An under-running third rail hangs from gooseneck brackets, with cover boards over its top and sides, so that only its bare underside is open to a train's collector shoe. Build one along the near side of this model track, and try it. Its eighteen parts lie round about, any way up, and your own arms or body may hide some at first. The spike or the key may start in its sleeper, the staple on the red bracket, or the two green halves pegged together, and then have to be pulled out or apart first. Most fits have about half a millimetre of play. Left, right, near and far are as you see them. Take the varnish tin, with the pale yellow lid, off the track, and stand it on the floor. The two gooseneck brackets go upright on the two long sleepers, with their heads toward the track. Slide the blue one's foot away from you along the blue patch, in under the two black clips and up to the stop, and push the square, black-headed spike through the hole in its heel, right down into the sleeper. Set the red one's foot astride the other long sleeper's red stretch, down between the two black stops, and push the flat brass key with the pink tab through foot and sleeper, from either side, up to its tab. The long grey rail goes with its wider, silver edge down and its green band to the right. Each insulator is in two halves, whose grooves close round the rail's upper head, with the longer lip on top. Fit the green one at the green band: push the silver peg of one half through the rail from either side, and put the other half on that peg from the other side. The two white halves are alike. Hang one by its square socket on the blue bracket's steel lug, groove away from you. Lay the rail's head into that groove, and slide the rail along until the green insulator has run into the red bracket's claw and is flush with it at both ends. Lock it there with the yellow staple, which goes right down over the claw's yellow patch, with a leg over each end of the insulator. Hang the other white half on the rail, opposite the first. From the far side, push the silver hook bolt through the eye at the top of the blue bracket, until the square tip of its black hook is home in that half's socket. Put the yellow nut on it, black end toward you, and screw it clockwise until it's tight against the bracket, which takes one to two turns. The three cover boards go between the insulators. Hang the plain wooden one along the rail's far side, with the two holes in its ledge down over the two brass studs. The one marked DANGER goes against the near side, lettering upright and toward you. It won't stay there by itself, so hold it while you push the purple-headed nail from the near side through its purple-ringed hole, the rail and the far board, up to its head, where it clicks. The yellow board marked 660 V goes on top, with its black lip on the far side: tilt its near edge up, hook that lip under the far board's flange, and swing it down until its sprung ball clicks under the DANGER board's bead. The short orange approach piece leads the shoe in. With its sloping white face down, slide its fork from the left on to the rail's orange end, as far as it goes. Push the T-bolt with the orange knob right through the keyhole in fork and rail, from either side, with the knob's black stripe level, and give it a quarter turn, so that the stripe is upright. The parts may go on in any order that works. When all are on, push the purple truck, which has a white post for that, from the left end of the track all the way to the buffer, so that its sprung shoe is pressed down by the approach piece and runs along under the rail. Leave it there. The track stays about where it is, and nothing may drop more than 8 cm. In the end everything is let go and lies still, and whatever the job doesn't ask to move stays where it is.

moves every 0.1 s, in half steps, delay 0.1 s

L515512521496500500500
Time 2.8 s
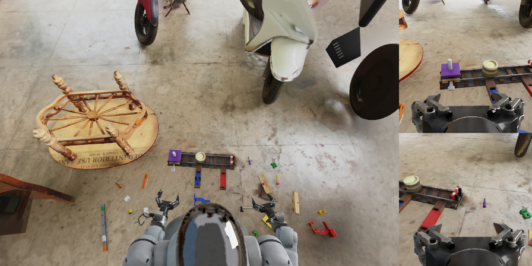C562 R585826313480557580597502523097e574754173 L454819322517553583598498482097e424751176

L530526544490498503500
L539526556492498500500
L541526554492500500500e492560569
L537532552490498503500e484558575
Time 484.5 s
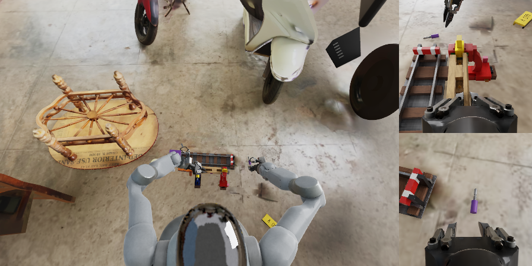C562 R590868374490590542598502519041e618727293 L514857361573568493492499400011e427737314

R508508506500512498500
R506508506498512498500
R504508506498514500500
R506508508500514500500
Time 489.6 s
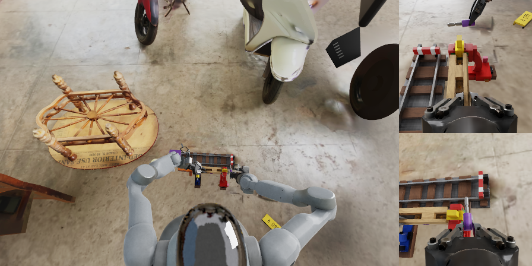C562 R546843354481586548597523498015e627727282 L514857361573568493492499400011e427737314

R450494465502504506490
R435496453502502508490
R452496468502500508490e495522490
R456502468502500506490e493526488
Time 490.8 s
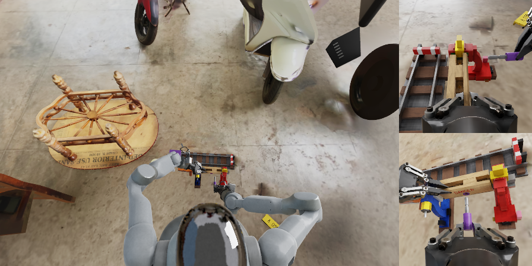C562 R517848334472580552593537493015e618743280 L514857361573568493492499400011e427737314

R482550493
R483552487500502502490
R485542489
R492534492
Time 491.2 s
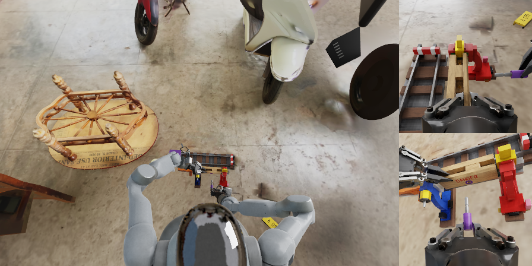C562 R514857332471579554592538492015e614750279 L514857361573568493492499400011e427737314

R494526502
R497522510502500502490e490516493
R501520512e493514490
R503518510
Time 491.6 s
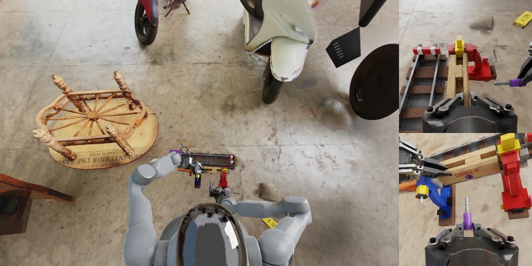C562 R513862332471579554592539493015e612752279 L514857361573568493492499400011e427737314

R501512512
R499514510
R500516508
R500512506
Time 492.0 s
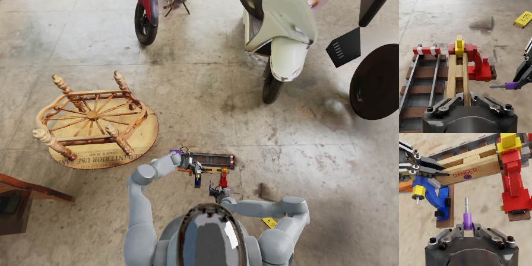C562 R512864334471579554592539493015e611754278 L514857361573568493492499400011e427737314

R502506504
hold
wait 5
R501500514500502502490 L500502498
R504500530500502504490 L500504494
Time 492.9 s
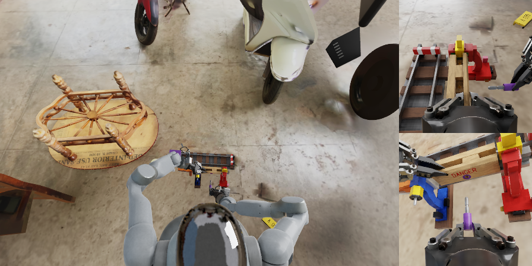C562 R513865335470579554592540492015e610754279 L514857361573568493492499400011e427737314

R503500524 L500504496
R505500526 L500504494
R501500524500500502490 L500506492
R503498528500502504490 L500506492
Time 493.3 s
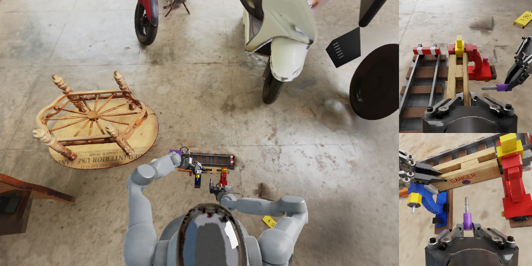C562 R513865340469578554591541492015e610754279 L514857361573568494492499400011e427737314

R503498518 L500506492
R505498514 L498504494
R503498514 L500504494
R503498518500500502490 L500504496
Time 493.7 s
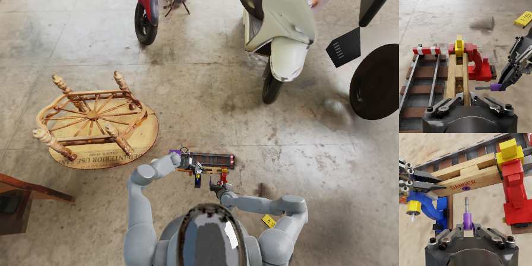C562 R514865343469578554590542491015e610754280 L514857361573568494492500400011e427737314

R501498518 L500504496
R503498520 L500504498
R501498514e500506494 L500504498
R500498506e502506492 L502502498
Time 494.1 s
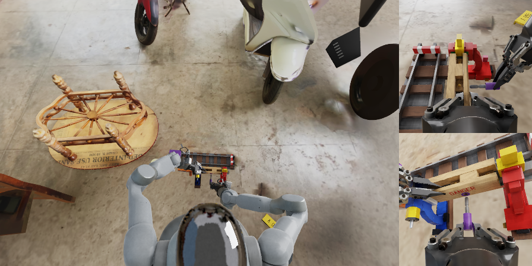C562 R514865346468578554590543491015e610754280 L514858361573568494492499400011e427737314

L502502496
L502502496
L502502496
L502502496
L502502496
L502502496
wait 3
R500502502
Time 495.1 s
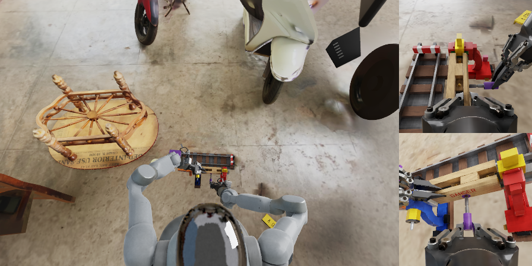C562 R514865346468578554590543491015e610754279 L514858361573568494492499400011e427737314

R500502502500500502490
R498502504
R500502506
R500500508
R498498508
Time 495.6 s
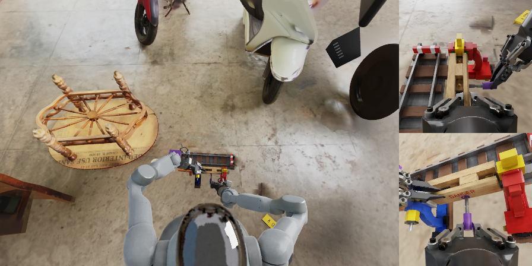C562 R514865347468578554590543491015e610754279 L514858361573568494492499400011e427737314

R499498514
R501498518
R501498518
R500500500500500500490
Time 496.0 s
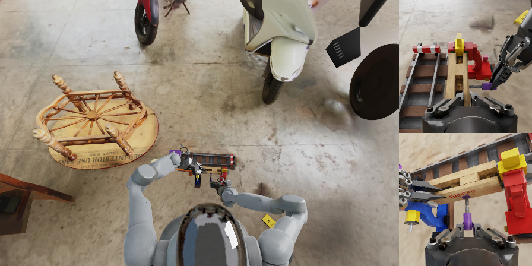C562 R514865347467578553590544492015e609754280 L514858361573568494492499400011e427737314

R500500500
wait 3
R504498506498498500490
R508496508
R511494509498498500490
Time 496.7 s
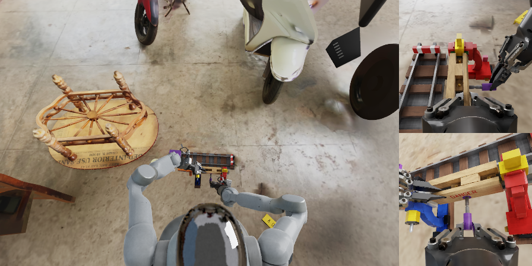C562 R514865348466578552590544492016e609754280 L514858361573568494492499400010e427737314

R506498504
R502500504
R496500502 L498500504
R492498502 L498498504
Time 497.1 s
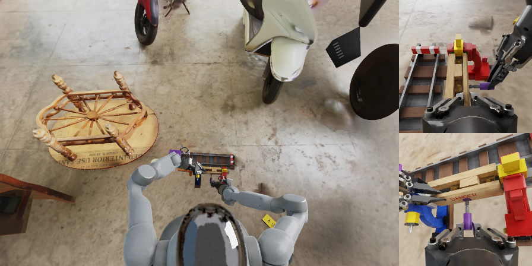C562 R514865348466579551590544493016e610753281 L515858360573568493492499400010e427737314

R492494502 L498498504
R494492504 L498498504
R498494504 L498498504
R500494506 L498498504
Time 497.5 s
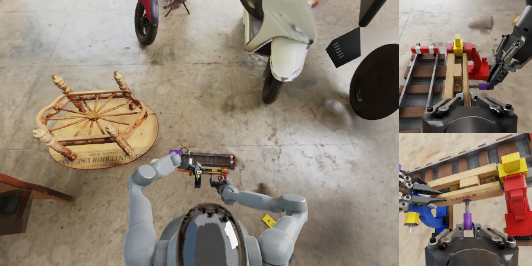C562 R514865348467579551590543492016e610753281 L515858360573568493492499400010e428737314

R501496510 L498498504
R499500514
R497500514
R499498510
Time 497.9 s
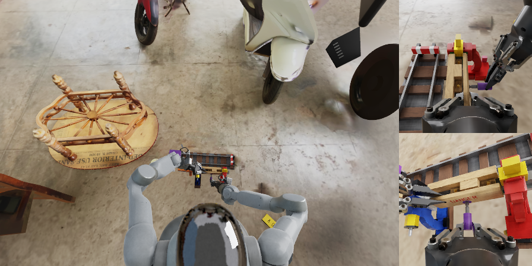C562 R515865350466579552590543492016e609753281 L515858360573568494492499400010e427737314

R498498506
R498498508
R499498510
R501498510
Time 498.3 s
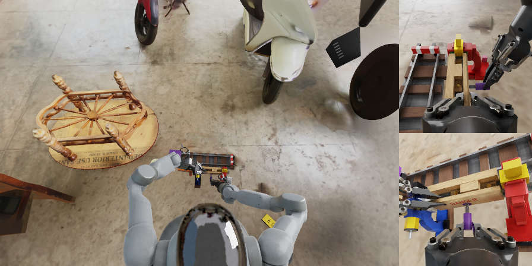C562 R514865351466579552590544493016e609753282 L514858360573568494492499400010e427737314

R500498508
R500498506
R500498504
R500498504
R500498504
R500498504
R500498504
R500498504
R500498504
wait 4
L498502500
R500500504 L496502502
R502498508 L498502500
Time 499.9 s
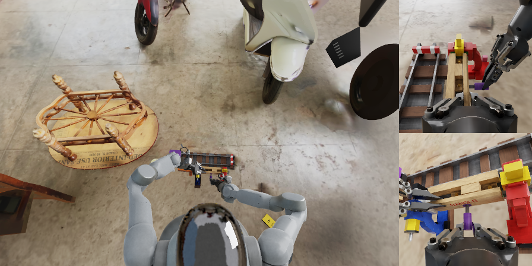C562 R514865351466579551590544492016e609753282 L514858361573568494492499400011e427737314

R505496510 L502500498
R507494512 L504500498
R505494512 L506500496
R505494514 L502500498
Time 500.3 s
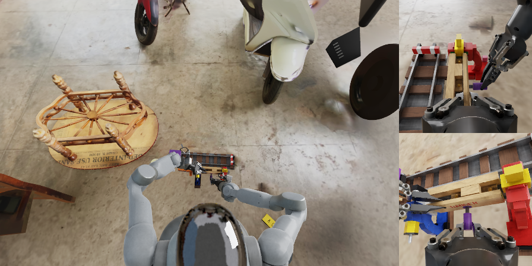C562 R515865352466579551590543492016e609753282 L515858361573568494492499400011e427737314

R505494514 L498502498
R505492514 L496502500
R505492514 L494502500
R507494514 L498502498
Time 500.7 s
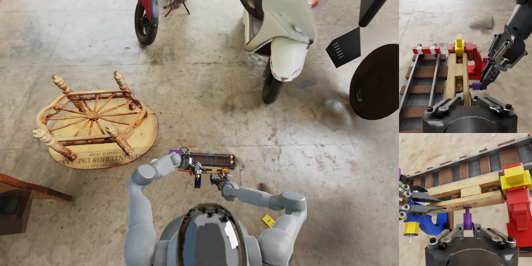C562 R515864353466579550590544493016e609752283 L514858361573568494492499400011e427737314

R507494516 L500502498
R507492516 L502502498
R507492516 L504500496
R507494518 L502502496e494508494
R505494518 L498502498e496510492
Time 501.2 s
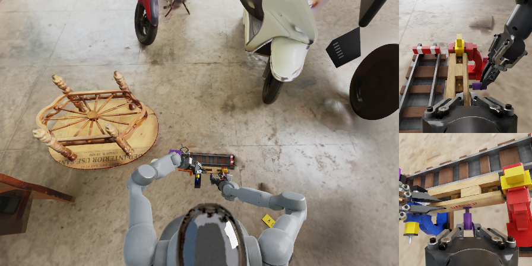C562 R515865353465579550590544493016e609752283 L515858361573568494492500400011e427737314

R505494520 L496502498
R505494522 L494502500
R507494522 L498502498
R507494524 L500500498
